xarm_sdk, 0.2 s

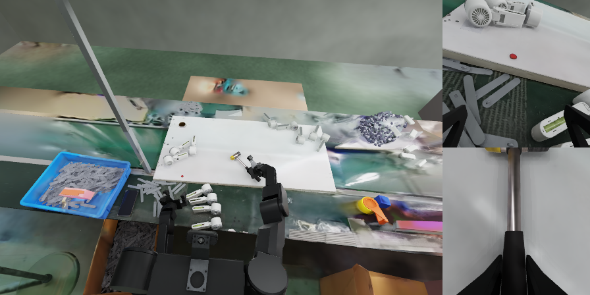R 670 -207 16, 45 40 -80, 68 -74 1, 24. L 438 227 56, 92 -2 -38, 10 -96 28, 99. Camera -66 -61 1167, 62 4 -78, 8 -100 2
right.set_servo_cartesian([669.7, -206.9, 15.9, 178.9, -37.3, 43.3])
right.set_gripper_position(202)
left.set_servo_cartesian([437.7, 226.5, 55.9, 144.1, -61.6, 38.3])
left.set_gripper_position(844)

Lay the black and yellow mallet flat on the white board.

right.set_servo_cartesian([667.6, -179.1, 12.5, 179.8, -37.3, 44.7])
right.set_gripper_position(70)
left.set_servo_cartesian([437.9, 227.5, 54.0, 144.1, -61.6, 38.3])
left.set_gripper_position(837)
